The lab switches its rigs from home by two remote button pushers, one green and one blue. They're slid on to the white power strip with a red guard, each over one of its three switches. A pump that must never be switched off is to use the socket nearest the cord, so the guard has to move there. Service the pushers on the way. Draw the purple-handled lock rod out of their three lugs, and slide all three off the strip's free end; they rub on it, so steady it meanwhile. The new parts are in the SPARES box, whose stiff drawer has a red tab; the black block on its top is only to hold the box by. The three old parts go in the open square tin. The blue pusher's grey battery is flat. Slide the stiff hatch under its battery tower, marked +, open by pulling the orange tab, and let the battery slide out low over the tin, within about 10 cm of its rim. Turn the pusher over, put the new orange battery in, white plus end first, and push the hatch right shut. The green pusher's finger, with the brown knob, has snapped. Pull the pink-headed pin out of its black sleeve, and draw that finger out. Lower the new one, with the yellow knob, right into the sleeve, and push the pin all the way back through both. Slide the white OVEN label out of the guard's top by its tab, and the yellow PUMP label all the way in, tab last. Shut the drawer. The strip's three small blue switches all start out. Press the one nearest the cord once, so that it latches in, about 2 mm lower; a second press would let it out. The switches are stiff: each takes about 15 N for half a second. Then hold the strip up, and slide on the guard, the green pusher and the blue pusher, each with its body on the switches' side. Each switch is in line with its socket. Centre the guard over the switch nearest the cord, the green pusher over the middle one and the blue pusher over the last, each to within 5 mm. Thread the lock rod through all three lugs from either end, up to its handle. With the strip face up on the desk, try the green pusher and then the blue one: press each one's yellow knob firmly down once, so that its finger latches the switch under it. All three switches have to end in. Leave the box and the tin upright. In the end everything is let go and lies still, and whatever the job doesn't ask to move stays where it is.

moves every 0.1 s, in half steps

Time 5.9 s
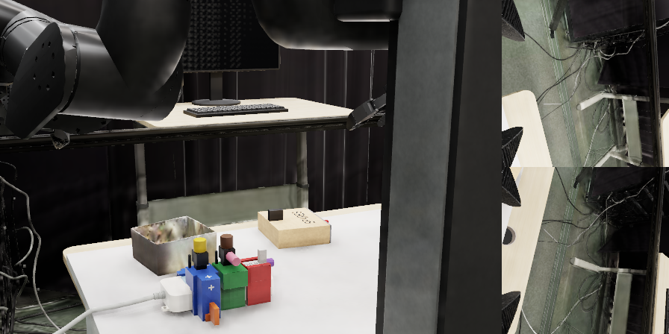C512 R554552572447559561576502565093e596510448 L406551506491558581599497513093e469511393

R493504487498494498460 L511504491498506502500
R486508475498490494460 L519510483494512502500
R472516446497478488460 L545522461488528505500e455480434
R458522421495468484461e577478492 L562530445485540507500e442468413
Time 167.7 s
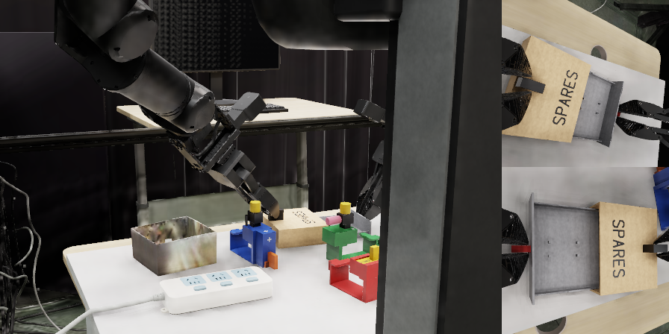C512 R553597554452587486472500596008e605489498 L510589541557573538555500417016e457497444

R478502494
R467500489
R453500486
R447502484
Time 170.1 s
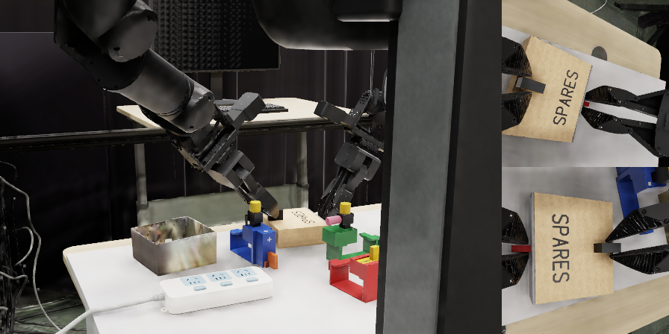C512 R533597548452587486472500596016e602493496 L510589541557573538555500417022e457496444

R502500500500500500519 L502500500500500500516
R502500500500500500508 L502498500500500500507
hold
L504496500
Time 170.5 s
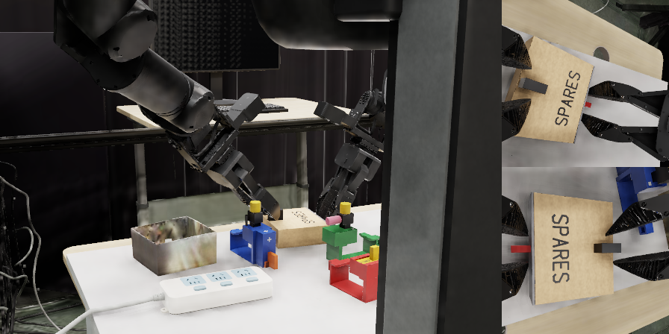C512 R533597548452587486472500596029e602493496 L509590541556574538556500417034e457497444

L506498500
L506498500
L504498500
L506496500
R504492500 L502490498
R508486503 L496486496
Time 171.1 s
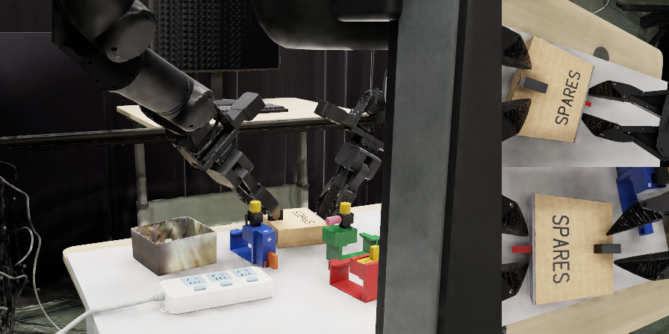C512 R534597548452587486472500596029e603492496 L509589540556574538556500417034e455497443

R516474505 L485470485
R520464506 L478458476500500500500
R520464506 L473438458498502506500
R514470503 L474424444497506510500
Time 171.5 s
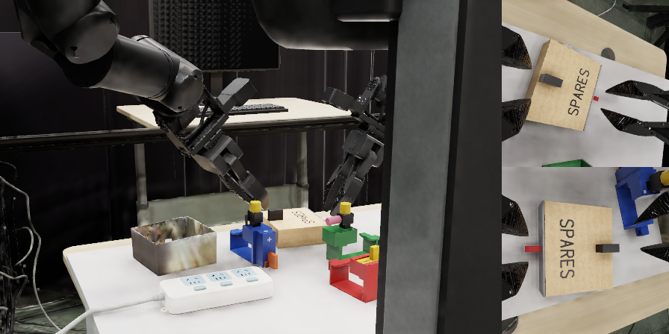C512 R537590549452587486472500596029e609490495 L503581533553577536556500417034e445496436

R509474485500498502531 L478424426497508512500
R506474468498496502531 L477436408493508515500
R509466436498492504523 L476468392493510517466
R510452415498490506509 L477490386493512517466
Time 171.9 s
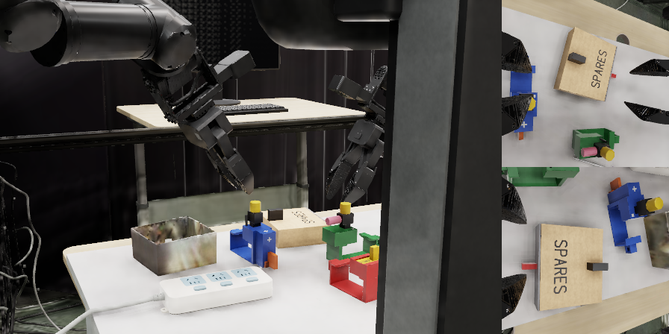C512 R539583541451586484469500595059e619486492 L496571514545585529551502414015e432492425

R514446393496488506500 L473522376489510517476
R513440385496488506500 L473534380491510517495
R513446379498486506500 L471544375489510517500
R515454377497486508500e565452461 L471544373489510517500
